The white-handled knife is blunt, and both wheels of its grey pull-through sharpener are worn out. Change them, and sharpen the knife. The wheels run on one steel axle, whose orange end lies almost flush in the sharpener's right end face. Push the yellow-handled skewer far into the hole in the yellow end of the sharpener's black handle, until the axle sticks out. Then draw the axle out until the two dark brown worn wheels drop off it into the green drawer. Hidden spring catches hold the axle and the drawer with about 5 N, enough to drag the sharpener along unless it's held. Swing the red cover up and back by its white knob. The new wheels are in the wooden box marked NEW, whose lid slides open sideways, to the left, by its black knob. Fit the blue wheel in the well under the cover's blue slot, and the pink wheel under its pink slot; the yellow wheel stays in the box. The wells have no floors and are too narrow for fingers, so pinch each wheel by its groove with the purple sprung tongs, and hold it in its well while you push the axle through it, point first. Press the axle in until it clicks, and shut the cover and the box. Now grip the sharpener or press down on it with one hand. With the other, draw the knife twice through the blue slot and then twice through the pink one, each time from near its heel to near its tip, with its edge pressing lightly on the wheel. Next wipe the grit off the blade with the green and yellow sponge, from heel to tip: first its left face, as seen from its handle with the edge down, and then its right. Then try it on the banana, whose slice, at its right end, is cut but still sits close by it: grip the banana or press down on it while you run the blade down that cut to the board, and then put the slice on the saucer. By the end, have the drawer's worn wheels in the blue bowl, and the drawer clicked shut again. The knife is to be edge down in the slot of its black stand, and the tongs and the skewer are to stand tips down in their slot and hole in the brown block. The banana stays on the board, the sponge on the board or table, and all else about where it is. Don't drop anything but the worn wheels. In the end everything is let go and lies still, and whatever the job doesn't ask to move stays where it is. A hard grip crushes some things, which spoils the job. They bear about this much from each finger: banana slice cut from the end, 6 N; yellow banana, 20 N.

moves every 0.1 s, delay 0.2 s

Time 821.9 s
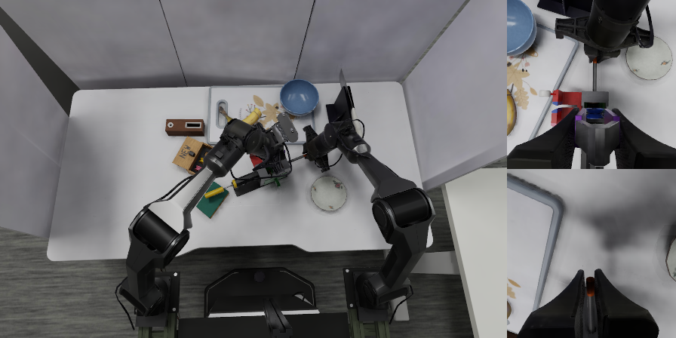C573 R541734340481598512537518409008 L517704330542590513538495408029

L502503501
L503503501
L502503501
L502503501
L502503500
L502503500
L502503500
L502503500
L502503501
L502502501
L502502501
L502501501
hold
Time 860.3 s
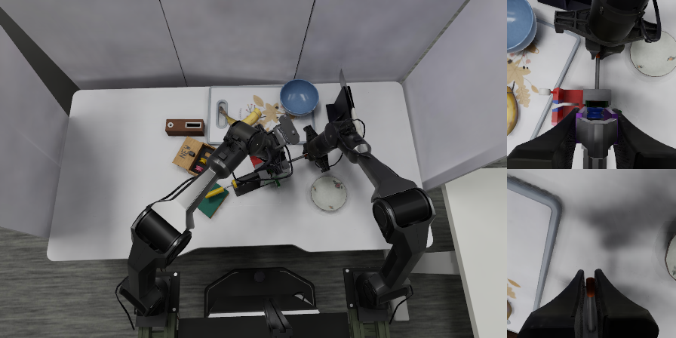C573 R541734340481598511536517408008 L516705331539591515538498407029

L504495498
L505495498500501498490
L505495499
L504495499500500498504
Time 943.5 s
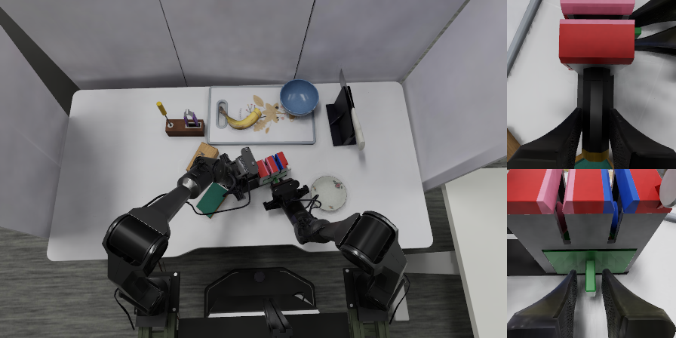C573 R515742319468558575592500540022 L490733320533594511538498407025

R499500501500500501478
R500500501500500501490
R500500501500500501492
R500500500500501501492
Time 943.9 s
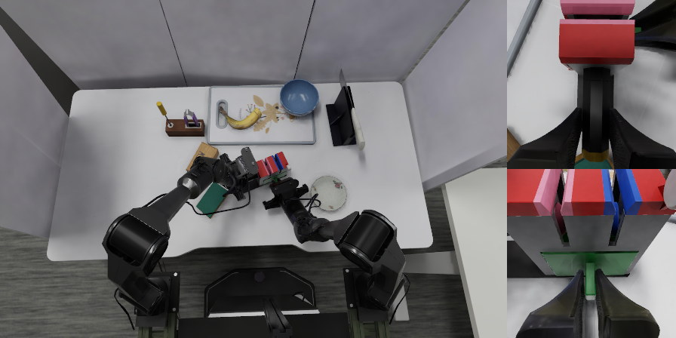C573 R515742319467558575592501540009 L490733320533594511538498407025

R500500500500501500492
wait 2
R502500497
R503500493
R506500486
R509500480
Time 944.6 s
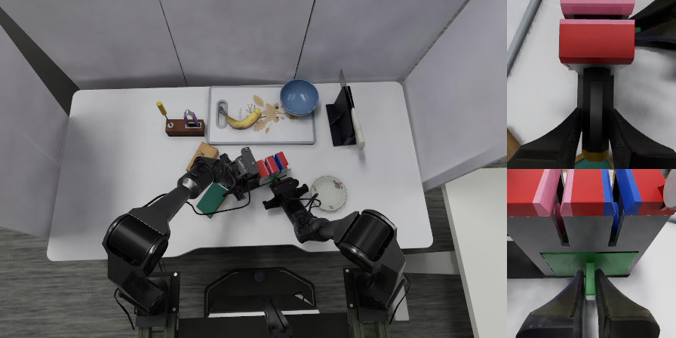C573 R515742319467558575592501540009 L490733320533594511538498407025

R514500468
R517499460
R518493459498500501492
R517487461
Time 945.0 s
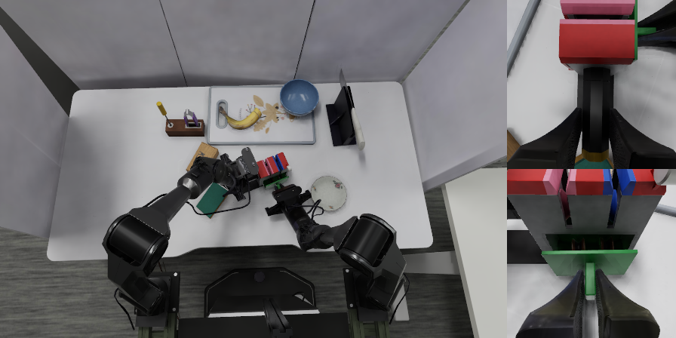C573 R519742311468557575592500540009 L490733319533594511537498407025

R513466471
R510448480
R508437487
R508435489498501499492
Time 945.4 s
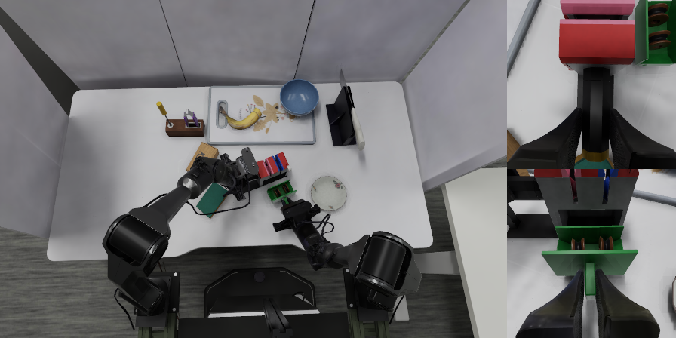C573 R523730301467556576592502539009 L490733319533594511537498407025

R505440505499504501492
R502444520500507503492
R501454543503511506492
R503460560506513507492
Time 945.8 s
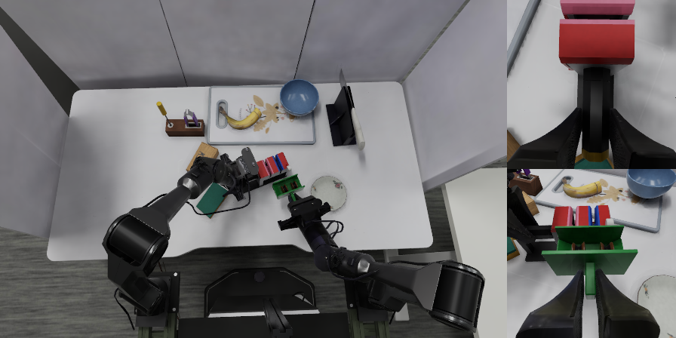C573 R525710305472555578595502533009 L490733319533594511537498407025

R505468571507514508492
R505474575508512506492
R505480577508510504492
R505484578508509503492
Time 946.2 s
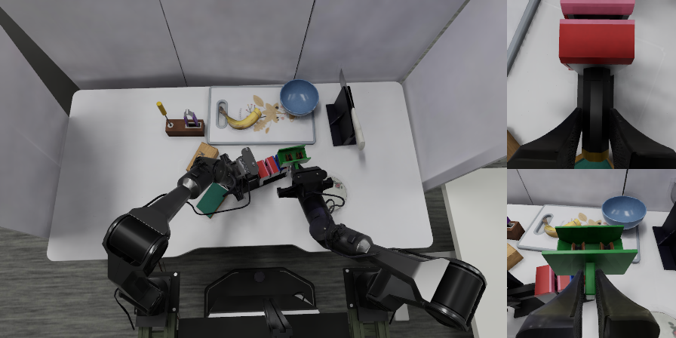C573 R527700329484547587599507515009 L490733319533594511537498407025

R504493579507507502492
R502501579506505501492
R498515577504502499492
R494525574503500498492
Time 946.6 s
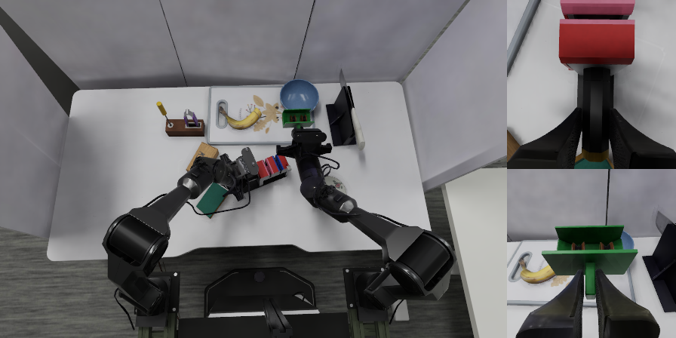C573 R529699352492541591600507506009 L490733319533594511537498407025

R489535564502497497492
R485541555501496497492
R485533537500496498492
R487523524500496499492
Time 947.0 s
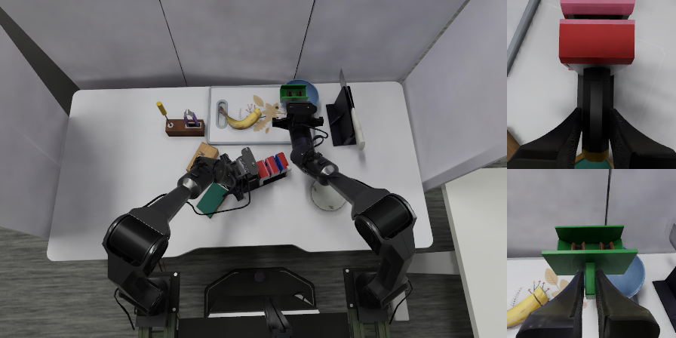C573 R527712375495540592600502505009 L490733319533594511537498407025

R491508512500497500492
R494498507
R496493503
R497493502
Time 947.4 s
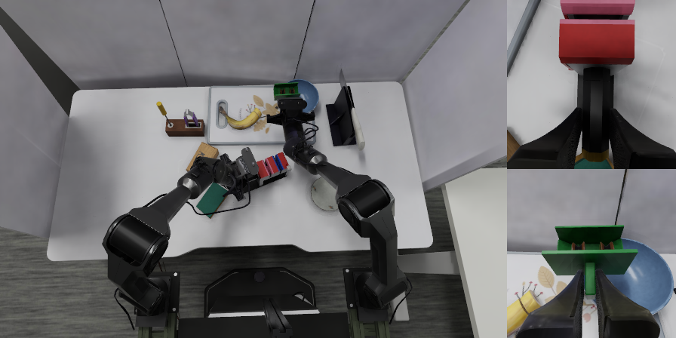C573 R524720380493541591600501507009 L490733319533594511537498407025

R498494501
R498494501
R498494501
R498494501
R498494501
R498494501
R498494501
R498494501
R498494501
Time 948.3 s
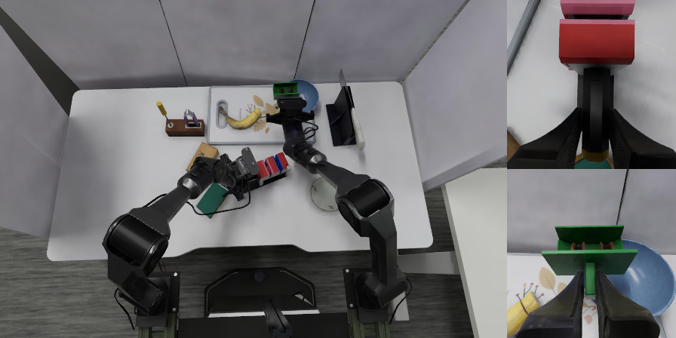C573 R524720380493541591600501507009 L490733319533594511537498407025

R499495501
R499495501
R499495500
R499495500
R500495500
R499495500
R499495500
R500495500
R500495500
R499495500
R499495500
R499495500
R499495501501501503492
R499495501501502506492
R498495503501505515492
R498495504501509523492
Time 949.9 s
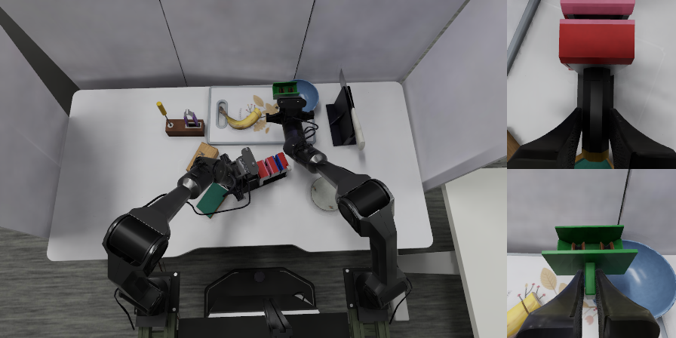C573 R523720380492541591600503507009 L490733319533594511537498407025

R498495506501512531492
R498497506501514536492
R500499506500515539492
R501499506500516540492
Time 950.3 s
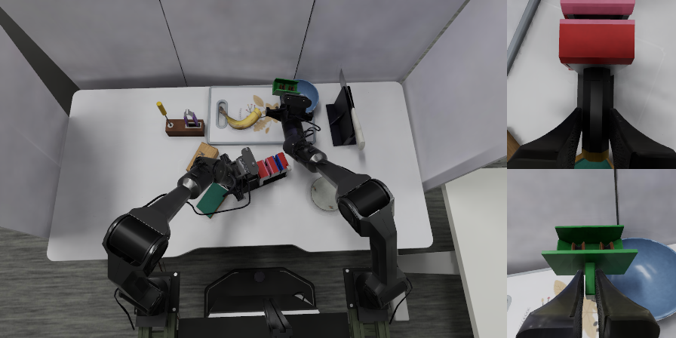C573 R523717382492538592595532495009 L490733319533594511537498407025

R504498506500516541492
R505497506500515541492
R507496506500515541492
R509496506500514540492
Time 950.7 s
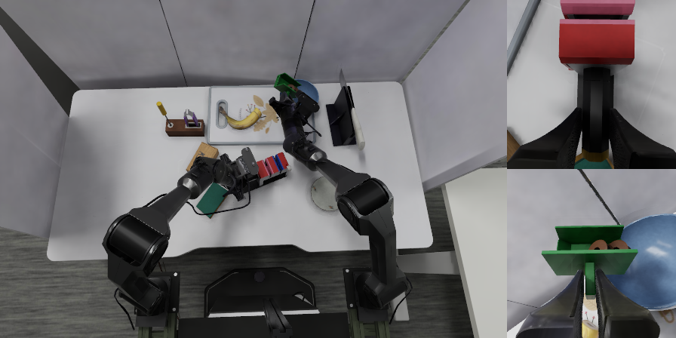C573 R524716384492536593568570479009 L490733319533594511537498407025

R510495505500514541492
R511494504500513541492
R512495502500513541492
R513495501500513541492
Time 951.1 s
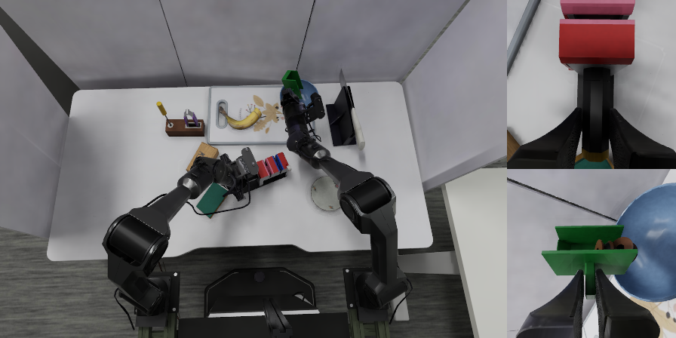C573 R527715386493533594526592470009 L490733319533594511537498407025

R513496500500511537492
R512497499500510533492
R510498499500508524492
R507498499501506517492
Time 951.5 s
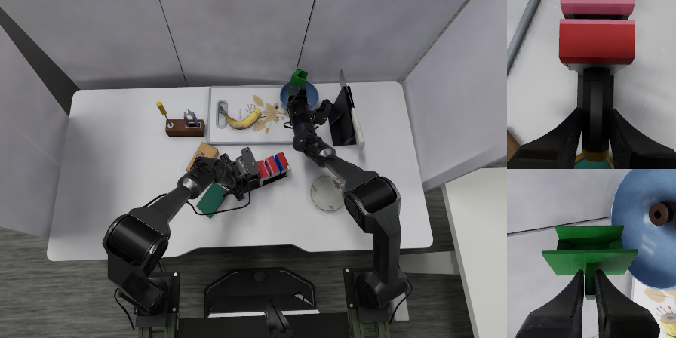C573 R531713387492532595481593467009 L490733319533594511537498407025

R505498499501503508492
R504498498501502503492
R504498498
R503498499
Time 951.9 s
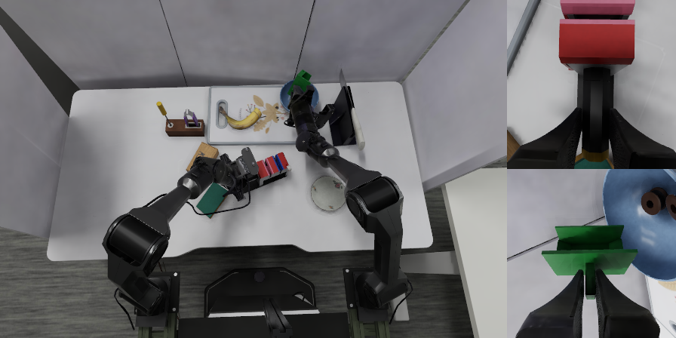C573 R532714387492531595467589468009 L490733319533594511537498407025

R503498499
R503499499
R503499499
R503498499
R504498499
R503498499
R503499499
R503499499
R503498499
R503499499
R503499499
R503498499
R503499499
R503499499
R503498499
R503499499
R503499499
R503498499
R503499499
R503499499
R503498499
R502498498501500497492
R501497498501499493492
R498495498501496483492
R494494497501493475492
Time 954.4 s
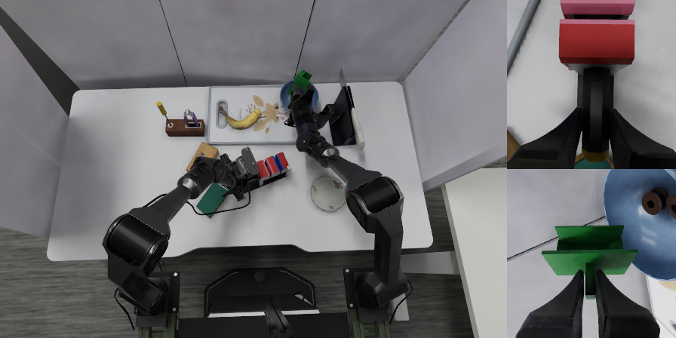C573 R532713387492531595471590468009 L490733319533594511537498407025

R491491496501490465492
R485489495500487460492
R481485491500486458492
R480483487500486459492
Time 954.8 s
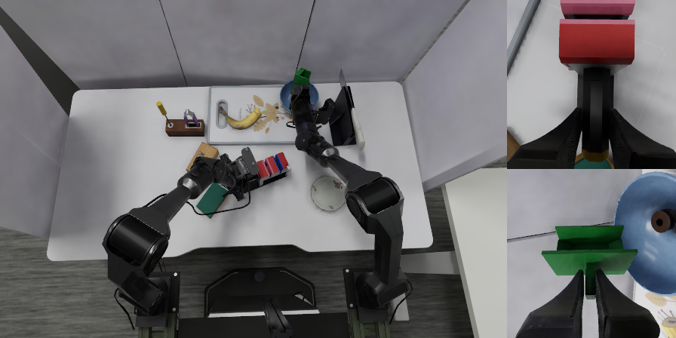C573 R531711387494532595503595468009 L490733319533594511537498407025

R478474470501487469492
R477465456502487478492
R478462441502487485492
R481463433502488487492
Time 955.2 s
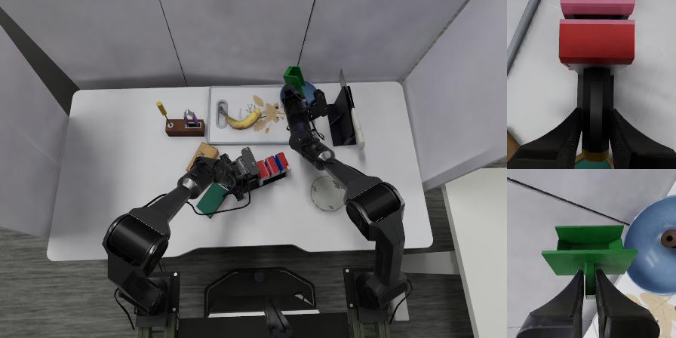C573 R523701377489533594544586475009 L490733319533594511537498407025

R487470427502488487492
R491475425502488487492
R497483423502488485492
R500489422502487484492
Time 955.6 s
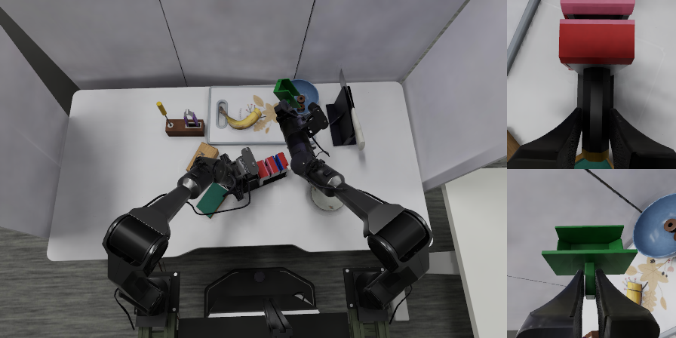C573 R519690356480532593557581484009 L490733319533594511537498407025

R506501421501486481492
R509509421501485479492
R513522424501483475492
R514530427501482472492
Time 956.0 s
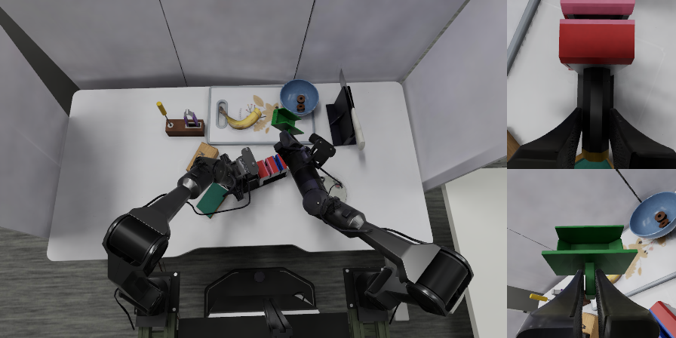C573 R519687330470534589572569498009 L490733319533594511537498407025

R514542434501480467492
R513549439501479463492
R510555451501479461492
R506557461500480460492
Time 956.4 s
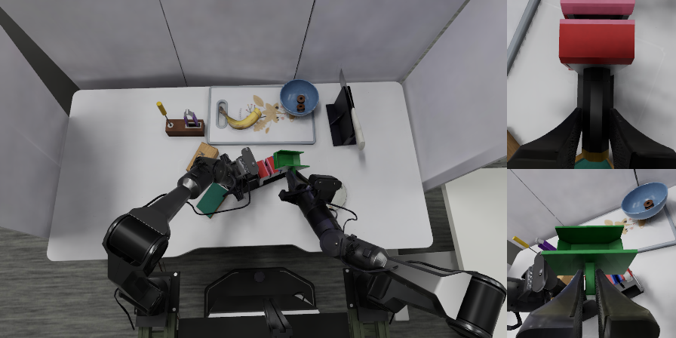C573 R523698307463544582589542518009 L490733319533594511537498407025

R503557477500485468492
R500561488500489474492
R500562498500495485492
R499561505501497492492
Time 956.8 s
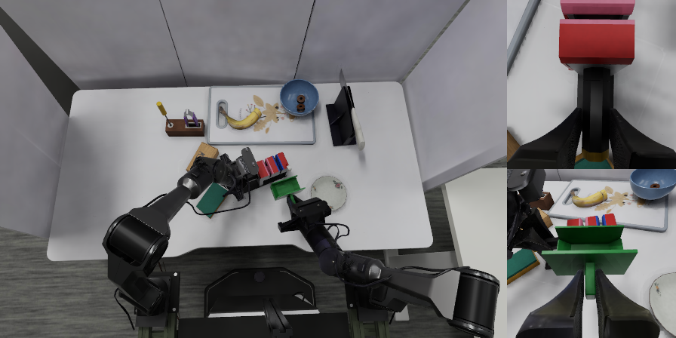C573 R523715297465556575593508537009 L490733319533594511537498407025

R498557509501499498492
R497553511
R496537514
R496524517
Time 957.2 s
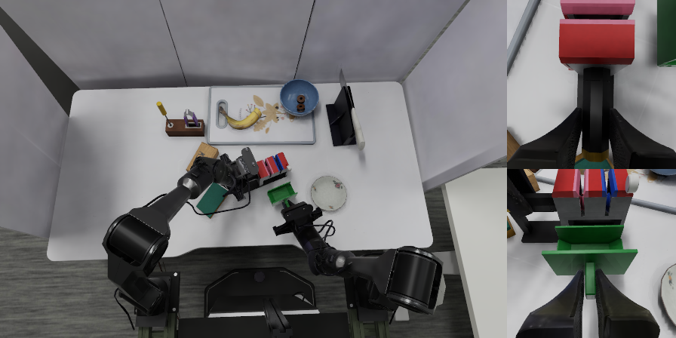C573 R521735300467559574592502539009 L490733319533594511537498407025

R495511519
R495505519
R498503512
R500503506
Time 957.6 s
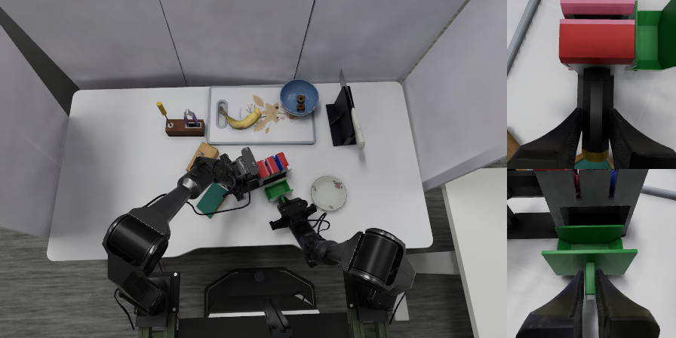C573 R519740305467558574592503539009 L490733319533594511537498407025

R502504501
R502503500
R502503500
R503503500
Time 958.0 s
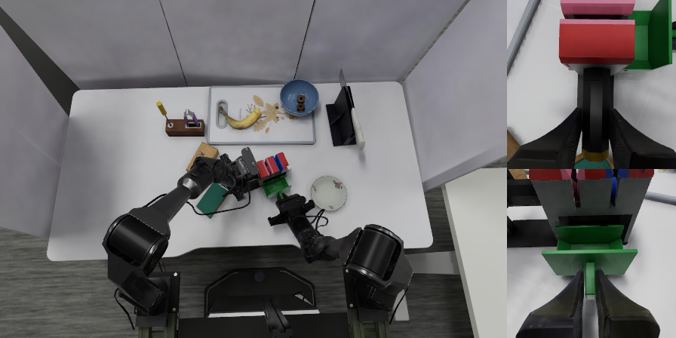C573 R519740307467558574592503539009 L490733319533594511537498407025

R503503500
R503503499
R503503499
R503503499
R503503499
R503503499
R503503499
R502503499
R502503499
R502502500
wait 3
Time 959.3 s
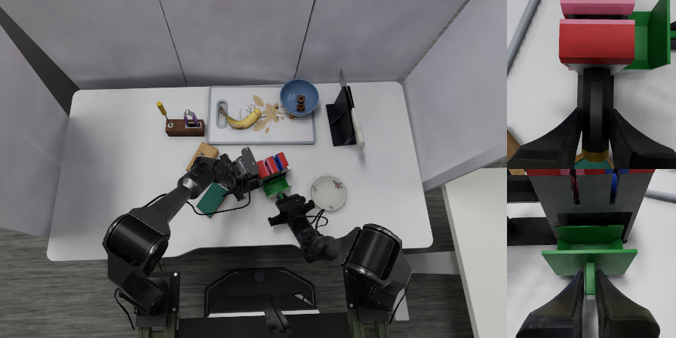C573 R519741306467558574592502539009 L490733319533594511537498407025

R501500503
R500500506501500499492
R500500505
R498499507
R497499508
R499499508
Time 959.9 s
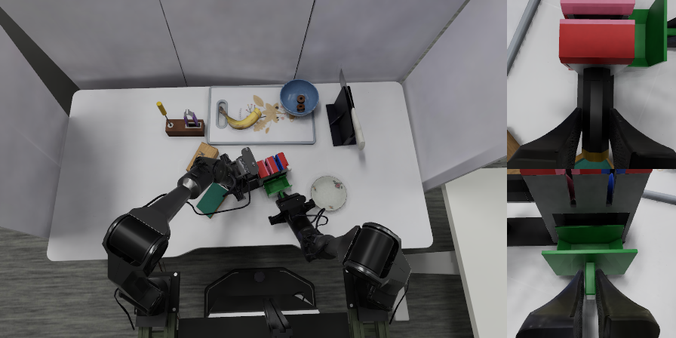C573 R520741308468558575592501539009 L490733319533594511537498407025

R500500507
R500501507
R498502508
R497502509
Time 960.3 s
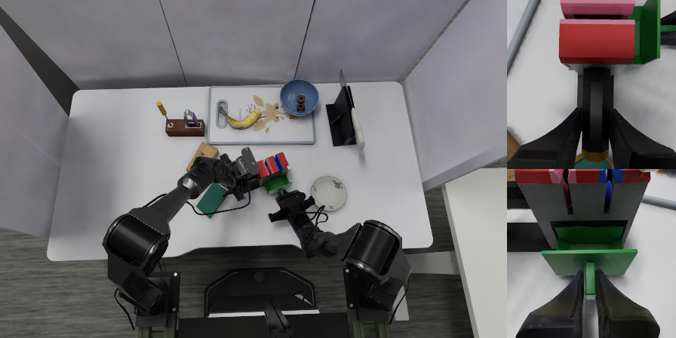C573 R519741310467558575592501539009 L490733319533594511537498407025

R497503508
R497503507
R497503507
R497502508
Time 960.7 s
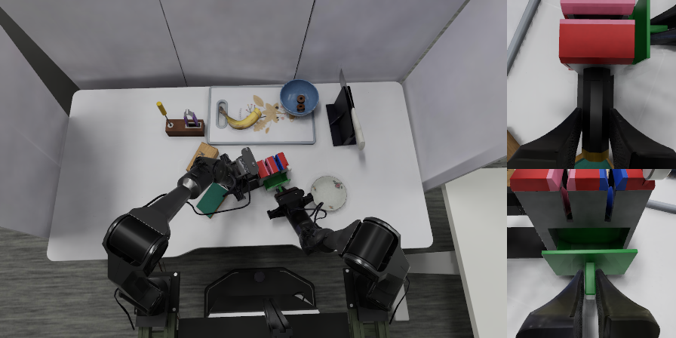C573 R518741312467557575592501539009 L490733319533594511537498407025

R497502508
R497502508
R496502508500500500492
R497502508
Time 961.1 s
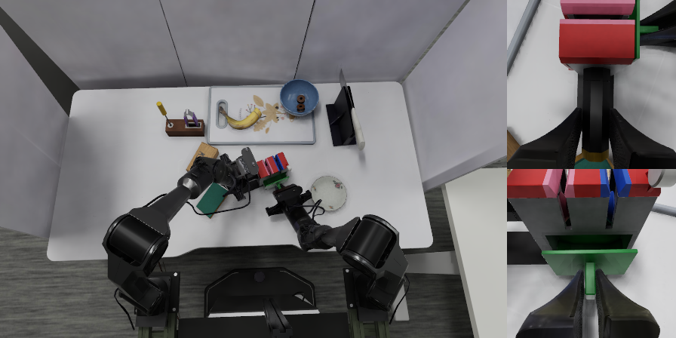C573 R517742315467557575592501539009 L490733319533594511537498407025

R497502508
R496501509
R496500508
R497500509
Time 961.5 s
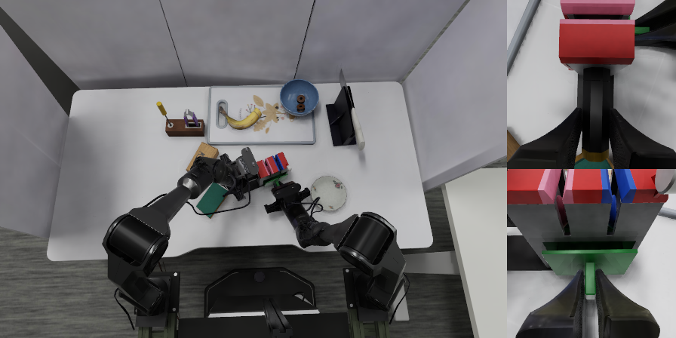C573 R516742317467557575592501539009 L490733319533594511537498407025

R496500509
R497500508
R498500505
R498500504
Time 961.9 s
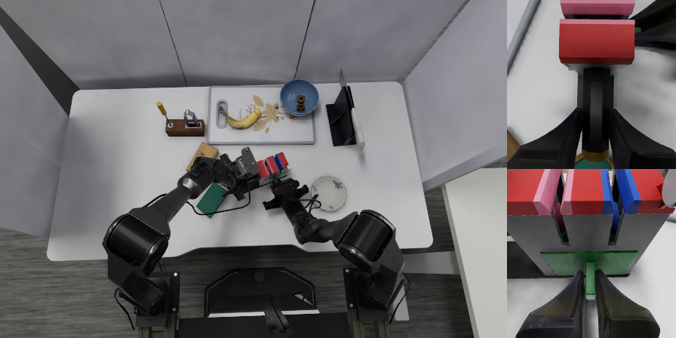C573 R515742319467557575592501539009 L490733319533594511538498408025

R498500503
R498500503
R499500503
R498500503
R498500503
R498500503
R498500503
R498500503
R499500503
R499500503
R499500502
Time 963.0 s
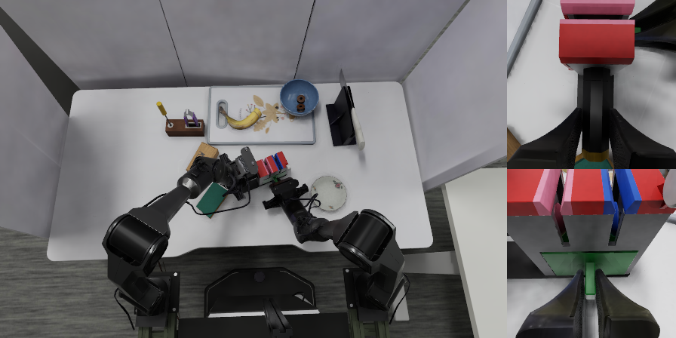C573 R515742320467557575592501540009 L490733320533594511538498408025

hold
hold
R499500502500500500522
R500500502500500500522
R500500501500500500517
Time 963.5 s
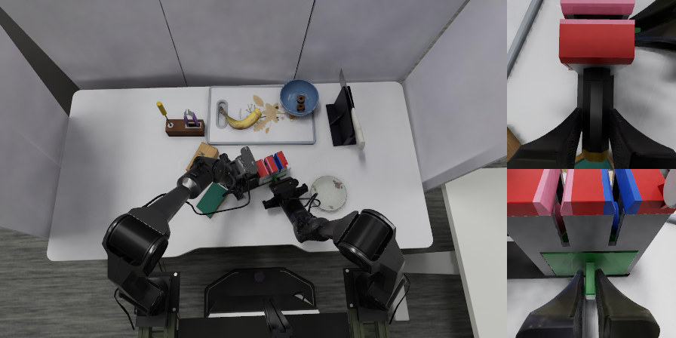C573 R515742320467557575592501539013 L490733320533594511538498408025

hold
hold
hold
hold
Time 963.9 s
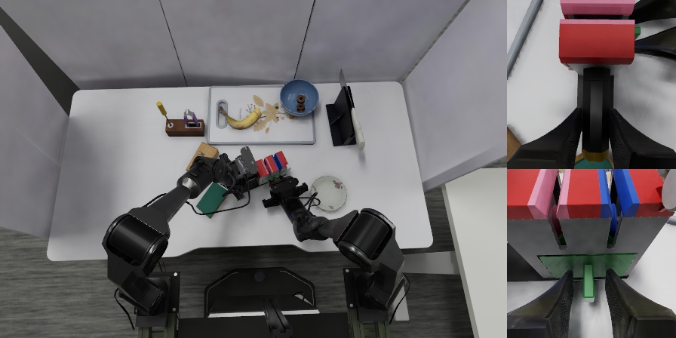C573 R515742320468557575592501539030 L490733320533594512538498408025

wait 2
R502496493
R504492487
R510482474
R516474463
R519462468496500505514
R520455477492500510514
R523447497490499513508
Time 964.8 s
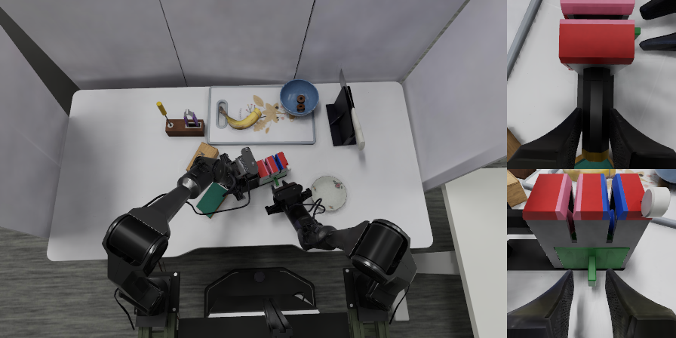C573 R518733312466556575592502540035 L490733320533594512537498407025

R528443511489498513500
R538449523489499506500
R544455529490500500500
R554466531490503493500
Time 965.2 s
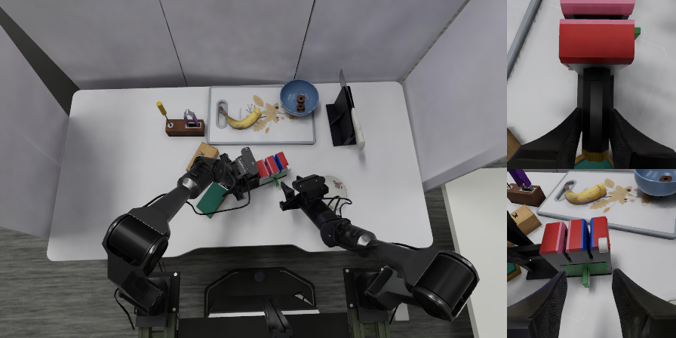C573 R527714316457558570590520538043 L490733320533594512537498407025

R560475532489505489500
R566483530488508487500
R570488529487511486500
R573495526486513487500
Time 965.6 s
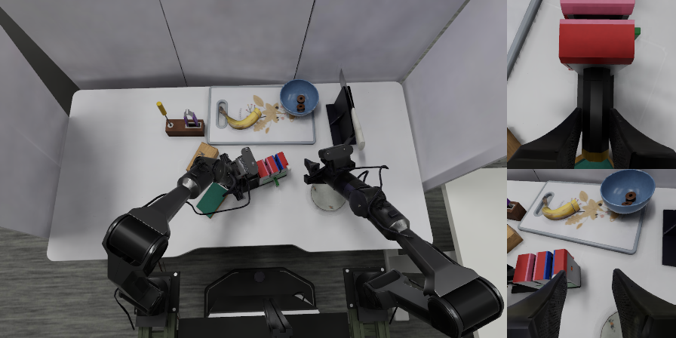C573 R545703329467568566594515531043 L490733320533594512537498407025

R574500523485514487500
R566507520486513489500
R557512518487512491500
R534517514491507495500
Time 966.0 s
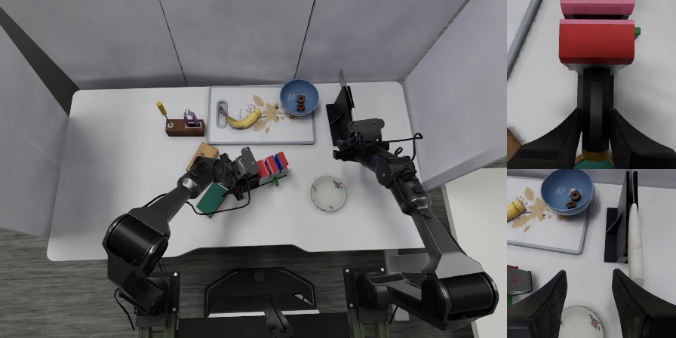C573 R568701340487579560599504516043 L490733320533594512537498407025

R516520511495504498500
R504515506
R501508503
R501502502
